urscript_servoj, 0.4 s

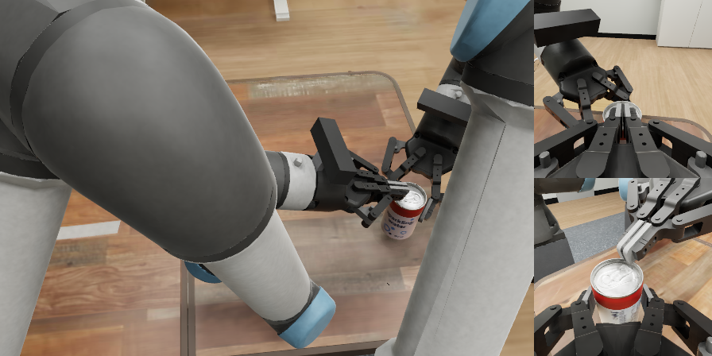R joints -205 -59 99 -68 -79 -174, 395 -233 83, -71 54 -46, 61 79 0, 50. L joints -231 -55 128 -227 -119 14, 385 -201 138, 11 -92 -39, -99 -12 1, 1. Camera -37 30 740, 61 -6 -79, -10 -99 0
servoj([-3.5757, -1.0251, 1.7304, -1.1879, -1.3746, -3.0379]) # right
rq_move(104) # right
servoj([-4.0260, -0.9525, 2.2388, -3.9641, -2.0846, 0.2385]) # left
rq_move(251) # left

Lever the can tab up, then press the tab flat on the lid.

rq_move(225) # right
servoj([-4.0094, -0.9900, 2.2646, -3.9472, -2.0986, 0.2476]) # left
rq_move(252) # left
